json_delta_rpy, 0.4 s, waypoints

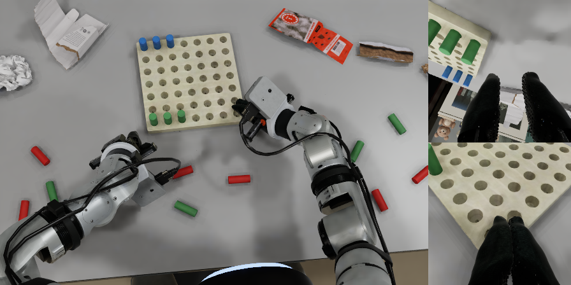R 407 -61 23, 59 64 -49, 74 -67 1, 0. L 347 140 62, 63 -5 -78, -33 89 -32, 18. Camera 7 31 963, 34 -4 -94, -11 -99 0

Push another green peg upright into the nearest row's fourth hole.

{"right": {"position": {"x": -5.0, "y": -3.8, "z": -8.9}, "rotation": {"roll": -0.7, "pitch": 1.9, "yaw": -0.5}}, "left": {"position": {"x": -25.1, "y": 42.0, "z": 3.0}, "rotation": {"roll": -11.4, "pitch": 0.3, "yaw": 11.6}, "grip": 0.22}}
